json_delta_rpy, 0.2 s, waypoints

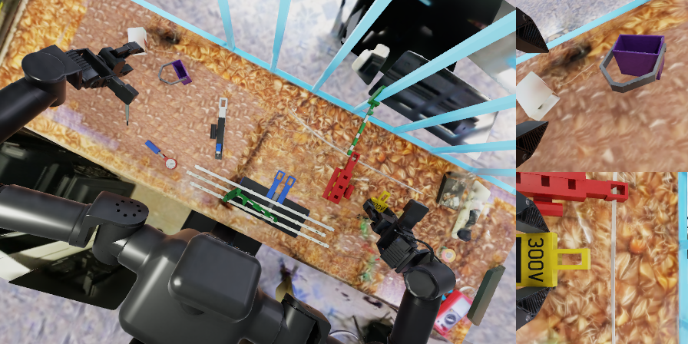R 399 -411 90, 39 2 -92, 8 -100 1, 62. L 402 593 110, 53 10 -84, -82 33 -48, 79. Camera 295 32 996, -1 -1 -100, 52 -86 0

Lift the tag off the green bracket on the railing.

{"right": {"position": {"x": -2.5, "y": -12.2, "z": -6.0}, "rotation": {"roll": -0.2, "pitch": 3.0, "yaw": -0.5}, "grip": 0.20}, "left": {"position": {"x": 0.3, "y": 3.9, "z": -6.0}, "rotation": {"roll": 3.1, "pitch": 0.8, "yaw": -2.5}}}
